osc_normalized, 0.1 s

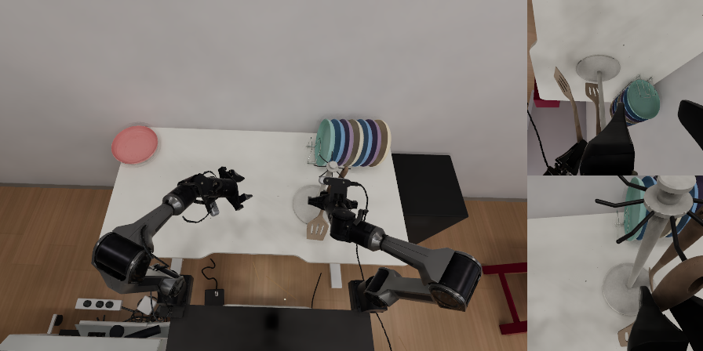R 274 -173 274, 68 -5 -73, -7 -100 -1, 23. L 291 97 260, 36 -56 -75, 89 44 10, 59. Camera -113 41 1141, 46 -1 -89, 3 -100 2

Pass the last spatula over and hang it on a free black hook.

[0.009, -0.002, -0.003, 0.000, 0.000, 0.000, 1.00, 0.000, 0.000, 0.000, 0.000, 0.000, 0.000, -0.19]
